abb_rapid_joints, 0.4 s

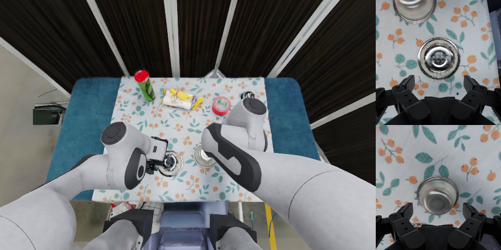R joints 10 0 2 -147 15 140 5, 410 -141 122, -12 14 -98, -78 -63 0, 85. L joints -22 -13 3 -163 -24 151 54, 336 114 124, -3 -21 -98, -99 12 1, 85. Camera 231 -9 846, 35 1 -94, 6 -100 2
T_ROB_R: MoveAbsJ [9.7,-0.3,2.2,-146.9,15.1,140.4,5.2], vmax, fine, tool0;
T_ROB_R: g_MoveTo 84.9;
T_ROB_L: MoveAbsJ [-21.6,-13.1,3.2,-163.4,-23.8,150.5,53.9], vmax, fine, tool0;
T_ROB_L: g_MoveTo 85.0;

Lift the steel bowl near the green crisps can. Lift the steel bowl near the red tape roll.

T_ROB_R: MoveAbsJ [9.9,-0.4,2.1,-146.7,15.2,140.1,5.2], vmax, fine, tool0;
T_ROB_R: g_MoveTo 85.0;
T_ROB_L: MoveAbsJ [-21.3,-13.5,3.1,-163.7,-23.4,150.3,53.9], vmax, fine, tool0;
